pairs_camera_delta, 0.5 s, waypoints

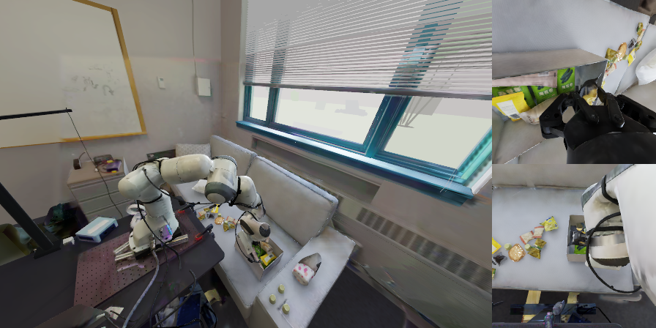R 20 528 1057, -25 50 83, -47 -81 35, 44. Camera 1075, 6 -89 -45

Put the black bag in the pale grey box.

position x=-9 y=+47 z=+18 rotation rx=-0.5 ry=-1.6 rz=-0.2 grip=+1
